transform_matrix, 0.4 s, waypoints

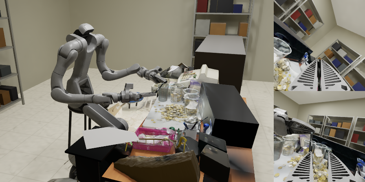R 533 -9 187, 81 59 -1, 58 -78 24, 49. L 594 106 257, 76 -65 3, -45 -49 75, 8. Camera 1020 -1665 840, -33 88 -34, 94 35 0
right matrix: -0.130 0.577 0.806 0.533 0.200 -0.781 0.591 -0.009 0.971 0.238 -0.014 0.187; gripper: 0.049
left matrix: 0.469 -0.447 0.761 0.594 0.581 -0.493 -0.648 0.106 0.665 0.746 0.029 0.257; gripper: 0.008

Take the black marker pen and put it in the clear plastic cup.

right matrix: 0.243 0.363 0.900 0.617 0.167 -0.929 0.329 -0.108 0.956 0.071 -0.286 0.145; gripper: 0.050
left matrix: 0.346 -0.529 0.775 0.557 0.190 -0.769 -0.611 0.238 0.919 0.359 -0.165 0.292; gripper: 0.000
